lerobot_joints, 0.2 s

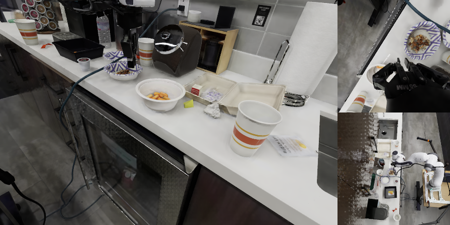R joints -20 19 -2 -110 -1 131 32, 579 -236 93, 1 -3 -100, 80 60 -1, 23. Camera 207 -687 304, 66 48 -58, 64 -76 10
{"j1.pos": -20.3, "j2.pos": 18.5, "j3.pos": -1.6, "j4.pos": -110.2, "j5.pos": -1.3, "j6.pos": 131.3, "j7.pos": 31.7, "grip.pos": 26}

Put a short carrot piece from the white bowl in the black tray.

{"j1.pos": -23.3, "j2.pos": 20.9, "j3.pos": -2.3, "j4.pos": -106.4, "j5.pos": 1.6, "j6.pos": 128.8, "j7.pos": 28.5, "grip.pos": 26}
